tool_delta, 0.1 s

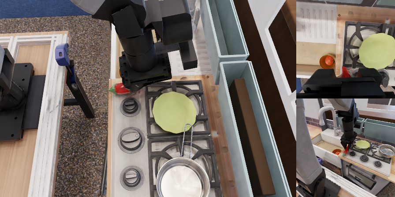R -38 488 281, 16 99 3, 13 1 -99, 19. Camera 506, 0 89 45, 100 0 0

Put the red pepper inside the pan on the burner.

R510500463500503500493
